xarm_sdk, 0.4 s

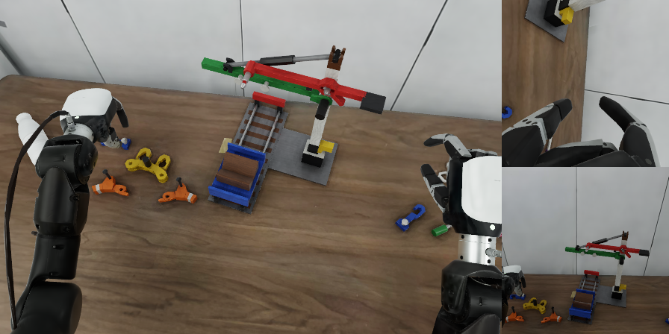R 526 -300 186, 74 27 -61, 62 7 78, 30, tips -9 130 178, -6 181 173, -12 129 110, -34 125 105, -51 127 109. L 589 289 50, 5 -26 -96, 100 0 6, 34, tips 54 128 170, 49 184 164, 41 132 105, 62 128 97, 78 128 96. Camera 170 -50 759, 46 6 -88, 12 -99 -1
right.set_servo_cartesian([526.2, -300.2, 185.6, 128.2, -6.7, 104.5])
right.set_gripper_position(255)
right.move_thumb(-9.3, 129.6, 178.5)
right.move_index(-6.2, 180.8, 172.7)
right.move_middle(-12.2, 129.0, 110.3)
right.move_ring(-34.1, 125.1, 105.0)
right.move_little(-50.8, 126.9, 108.9)
left.set_servo_cartesian([589.2, 288.5, 50.3, 176.6, 15.1, 89.1])
left.set_gripper_position(289)
left.move_thumb(54.1, 128.1, 170.2)
left.move_index(49.4, 183.9, 163.7)
left.move_middle(40.7, 131.8, 105.3)
left.move_ring(62.2, 128.3, 97.1)
left.move_little(77.8, 127.9, 95.8)

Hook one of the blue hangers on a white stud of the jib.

right.set_servo_cartesian([526.0, -300.2, 185.4, 128.2, -6.5, 104.6])
right.set_gripper_position(291)
right.move_thumb(-9.2, 130.1, 178.3)
right.move_index(-6.1, 180.5, 172.7)
left.set_servo_cartesian([590.4, 286.2, 43.6, 176.9, 15.5, 88.9])
left.set_gripper_position(342)
left.move_thumb(54.1, 128.4, 170.2)
left.move_index(49.3, 183.7, 163.7)
